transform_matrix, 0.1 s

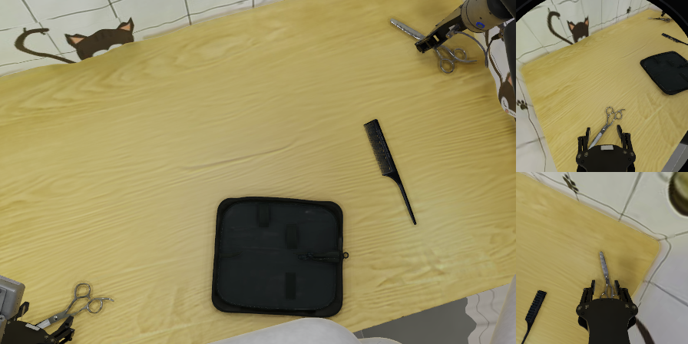R 535 -442 46, 27 13 -95, 42 -91 -1, 46. L 251 311 63, 47 -32 -82, -59 -81 -2, 66. Camera 110 9 1078, 26 -8 -96, -29 -96 0
right matrix: 0.867 0.421 0.268 0.535 0.399 -0.907 0.134 -0.442 0.299 -0.009 -0.954 0.046; gripper: 0.046
left matrix: 0.660 -0.586 0.470 0.251 -0.491 -0.810 -0.320 0.311 0.568 -0.020 -0.823 0.063; gripper: 0.066

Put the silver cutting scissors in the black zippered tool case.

right matrix: 0.868 0.421 0.264 0.534 0.404 -0.907 0.119 -0.447 0.290 0.004 -0.957 0.047
left matrix: 0.662 -0.607 0.440 0.249 -0.514 -0.795 -0.324 0.310 0.546 -0.012 -0.837 0.057
